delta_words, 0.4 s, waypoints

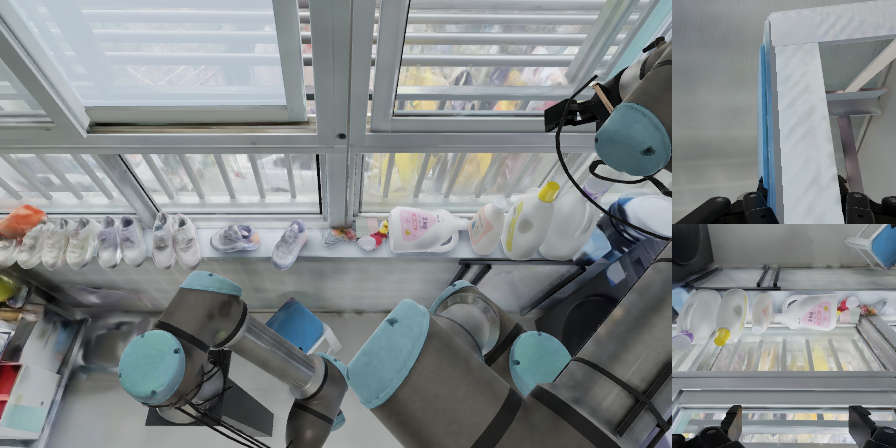R 430 503 528, 2 87 49, -100 2 2, 87. L -154 1640 400, -48 21 85, 10 98 -18, 51. Camera 1919, 0 85 53, 100 0 0

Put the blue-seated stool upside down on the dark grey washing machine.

L left 18 up 108 away 34 tipnear 25 tipright 14 close 40
